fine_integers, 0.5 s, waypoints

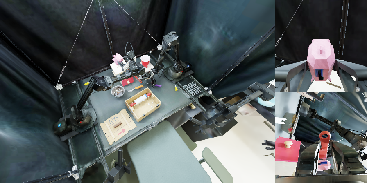R 39 -65 144, -16 97 17, -44 -22 87, 22. L 206 9 255, 91 40 -7, 40 -92 -1, 49. Camera -434 216 837, 45 -26 -85, -50 -87 0
3905,-6534,14437,-6002,17834,21932,2185,20628,856,25504,-20676,-4238,-19204,4945

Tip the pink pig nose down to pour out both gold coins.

6110,-5894,15480,-5734,17364,22353,15,20613,993,25938,-20709,-4292,-19269,724
